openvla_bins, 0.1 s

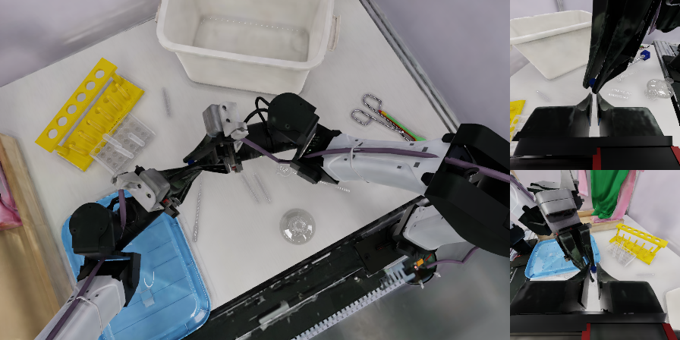R -115 -14 581, -97 23 -3, -23 -95 22, 11. L -118 0 626, 70 -68 22, 71 69 -15, 10. Camera 741, -1 -21 -98

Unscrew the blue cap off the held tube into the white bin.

128 127 127 128 126 114 0 127 128 129 128 132 142 0
